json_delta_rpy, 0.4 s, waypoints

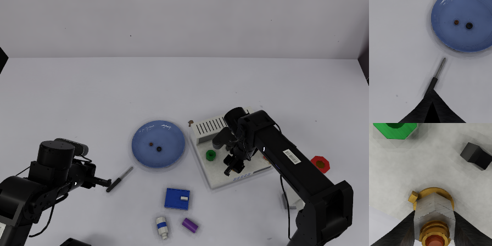R 294 -168 76, 1 1 -100, 78 -63 0, 34. L 209 248 221, 56 -14 -82, -25 -97 0, 2. Camera -45 -5 877, 52 2 -85, 2 -100 -1

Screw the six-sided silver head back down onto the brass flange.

{"right": {"position": {"x": 0.6, "y": 0.9, "z": -2.7}, "rotation": {"roll": 0.2, "pitch": 0.6, "yaw": -54.8}, "grip": 0.25}, "left": {"position": {"x": 0.1, "y": 0.6, "z": -0.1}, "rotation": {"roll": -0.2, "pitch": 0.1, "yaw": -0.1}}}
